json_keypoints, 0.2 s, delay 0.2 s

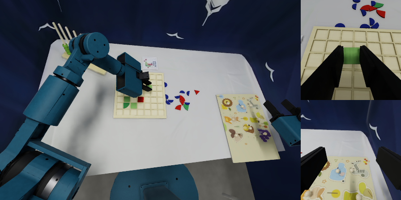R 378 -429 129, 93 -2 -37, -2 -100 -1, 72. L 527 41 40, -5 -68 -73, -100 5 2, 23. Camera 255 131 583, 35 -16 -92, -12 -99 12
{"right": {"points": [266.4, -426.9, 172.8, 378.9, -382.9, 128.9, 377.0, -474.9, 128.2]}, "left": {"points": [532.8, 122.4, 127.9, 505.5, 42.0, 40.5, 548.0, 39.7, 39.7]}}

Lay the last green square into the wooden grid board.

{"right": {"points": [266.4, -426.9, 172.8, 378.9, -382.8, 129.0, 377.0, -474.8, 128.2]}, "left": {"points": [523.6, 216.1, 124.9, 496.0, 136.8, 36.8, 536.2, 133.0, 36.8]}}
